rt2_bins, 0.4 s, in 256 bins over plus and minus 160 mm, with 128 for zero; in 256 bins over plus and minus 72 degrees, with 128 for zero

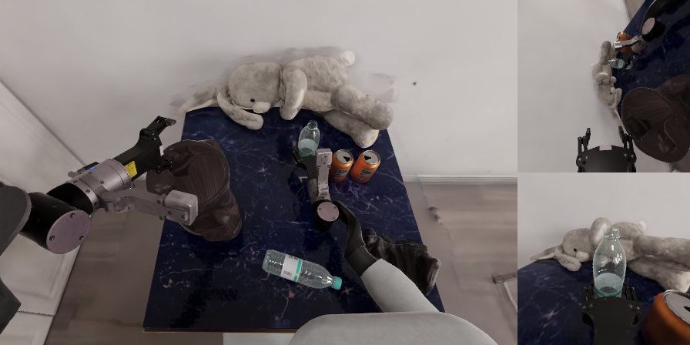R 640 -128 90, 100 -1 -6, -1 -100 0, 62. L 475 233 386, 79 -46 -41, -40 13 -91, 70. Camera 113 86 823, 52 -5 -85, -10 -100 0

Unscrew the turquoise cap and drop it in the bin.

0 127 128 126 128 129 128 0 128 128 128 128 128 128 0
